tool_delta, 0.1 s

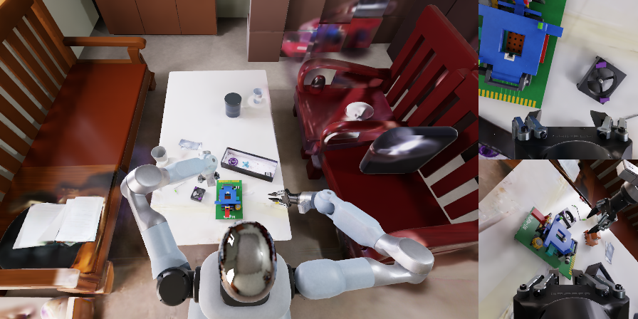R 178 1172 518, -72 60 34, -25 -69 68, 20. L -148 1274 657, -7 98 21, -97 -1 -25, 76. Camera 1383, 2 85 53, 100 -2 0

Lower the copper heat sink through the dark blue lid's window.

R500500500500500500502 L473510510498497495501
